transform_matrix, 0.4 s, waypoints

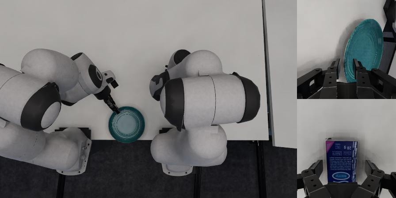R 322 -236 19, 0 1 -100, -98 20 0, 75. L 159 44 31, -58 -41 -71, -58 -40 71, 24. Camera 77 -117 1206, 11 0 -99, 0 -100 0
right matrix: -0.199 -0.980 0.000 0.322 -0.980 0.199 0.006 -0.236 -0.006 0.001 -1.000 0.019; gripper: 0.075
left matrix: 0.577 -0.578 -0.577 0.159 -0.817 -0.405 -0.411 0.044 0.004 0.708 -0.706 0.031; gripper: 0.024

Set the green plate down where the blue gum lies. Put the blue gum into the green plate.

right matrix: -0.200 -0.980 0.000 0.325 -0.980 0.200 -0.001 -0.237 0.001 0.000 -1.000 0.015; gripper: 0.035
left matrix: 0.577 -0.573 -0.581 0.158 -0.816 -0.405 -0.412 0.042 0.001 0.712 -0.702 0.027; gripper: 0.000
